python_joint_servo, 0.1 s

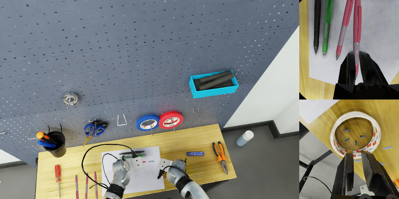R joints -50 -31 54 26 -12 60 51, 266 -186 44, 1 -10 -99, 89 -45 6, 13. L joints -44 -2 -12 40 67 35 -61, 303 53 38, 18 -10 -98, -94 -31 -14, 9. Camera 73 -33 1132, 49 -3 -87, -5 -100 1
right.servo_j([-0.871, -0.535, 0.938, 0.452, -0.202, 1.043, 0.897])
right.gripper.move(0.013)
left.servo_j([-0.770, -0.034, -0.206, 0.702, 1.161, 0.610, -1.072])
left.gripper.move(0.009)

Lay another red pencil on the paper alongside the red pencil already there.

right.gripper.move(0.014)
left.servo_j([-0.786, -0.012, -0.237, 0.724, 1.141, 0.480, -1.079])
left.gripper.move(0.000)
